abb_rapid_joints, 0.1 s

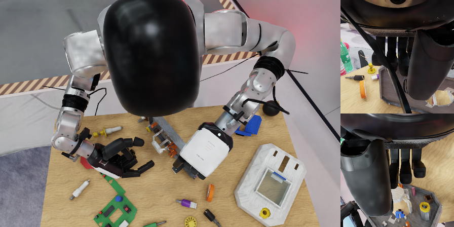R joints -24 -24 -31 -15 -3 38 71, 146 -61 275, -18 97 18, 65 25 -71, 62, tips 7 75 203, -10 190 198, -14 78 131, -32 80 122, -51 87 115. L joints -21 61 4 -47 33 -4 -29, 175 60 303, -41 -29 -87, -59 81 1, 3, tips -58 -109 197, -68 -151 184, -50 -79 119, -66 -79 108, -83 -84 96. Camera 295 -6 895, -39 5 -92, 13 99 0
T_ROB_R: MoveAbsJ [-24.2,-24.4,-30.8,-15.3,-2.7,38.2,71.4], vmax, fine, tool0;
T_ROB_R: g_MoveTo 61.6;
T_ROB_R: Set_thumb [7.2,74.7,203.2];
T_ROB_R: Set_index [-10.0,189.6,197.7];
T_ROB_R: Set_middle [-14.2,78.1,130.7];
T_ROB_R: Set_ring [-31.8,79.7,122.0];
T_ROB_R: Set_little [-51.4,87.2,115.2];
T_ROB_L: MoveAbsJ [-20.7,60.7,3.6,-47.4,32.9,-3.7,-29.1], vmax, fine, tool0;
T_ROB_L: g_MoveTo 3.1;
T_ROB_L: Set_thumb [-58.2,-108.7,196.6];
T_ROB_L: Set_index [-68.1,-150.8,183.6];
T_ROB_L: Set_middle [-49.6,-79.0,118.9];
T_ROB_L: Set_ring [-65.6,-78.6,108.0];
T_ROB_L: Set_little [-83.3,-83.6,95.9];

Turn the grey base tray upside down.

T_ROB_R: MoveAbsJ [-24.8,-25.8,-31.7,-14.9,-1.9,39.1,71.9], vmax, fine, tool0;
T_ROB_R: g_MoveTo 69.3;
T_ROB_R: Set_thumb [7.1,75.2,203.4];
T_ROB_R: Set_index [-10.0,188.9,197.8];
T_ROB_R: Set_ring [-31.7,79.7,121.9];
T_ROB_L: g_MoveTo 0.0;
T_ROB_L: Set_thumb [-58.2,-108.3,196.6];
